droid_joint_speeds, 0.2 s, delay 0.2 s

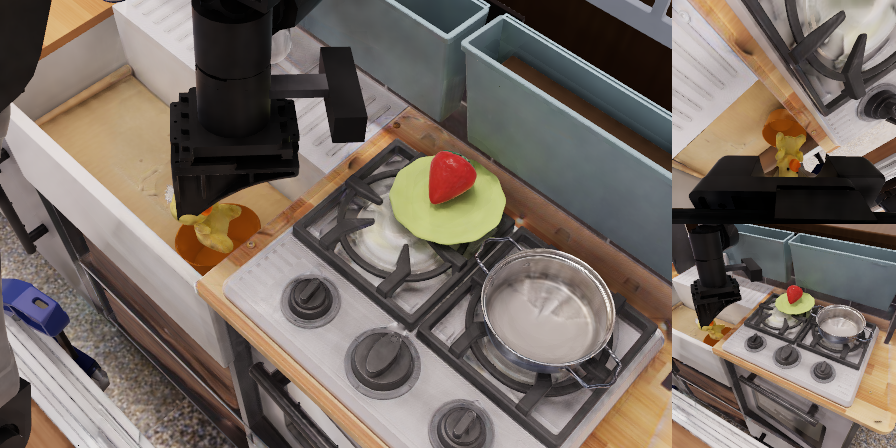R joints 15 114 74 -61 1 54, 264 107 11, -17 -6 -98, -60 -78 15, 23. Camera 56 -281 598, 40 39 -83, 70 -71 0

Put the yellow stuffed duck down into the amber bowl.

[0.00, 0.00, 0.00, 0.00, 0.00, 0.00, 1.00]
